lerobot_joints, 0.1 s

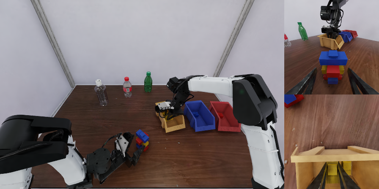R joints 28 127 101 -58 -20 -76, 367 -140 39, -8 34 -94, 96 27 1, 26. L joints -73 118 26 85 -26 -4, 196 26 71, 69 -71 -12, -72 -70 0, 72. Camera -80 6 575, 77 0 -63, 0 -100 0
{"right_j1.pos": 28.3, "right_j2.pos": 127.2, "right_j3.pos": 100.6, "right_j4.pos": -57.9, "right_j5.pos": -20.3, "right_j6.pos": -76.5, "right_grip.pos": 28, "left_j1.pos": -72.8, "left_j2.pos": 118.4, "left_j3.pos": 25.9, "left_j4.pos": 84.9, "left_j5.pos": -26.4, "left_j6.pos": -3.6, "left_grip.pos": 77}

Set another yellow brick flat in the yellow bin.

{"right_j1.pos": 28.3, "right_j2.pos": 128.0, "right_j3.pos": 100.3, "right_j4.pos": -57.7, "right_j5.pos": -20.2, "right_j6.pos": -76.5, "right_grip.pos": 25, "left_j1.pos": -72.8, "left_j2.pos": 118.4, "left_j3.pos": 25.9, "left_j4.pos": 84.9, "left_j5.pos": -26.4, "left_j6.pos": -3.6, "left_grip.pos": 78}
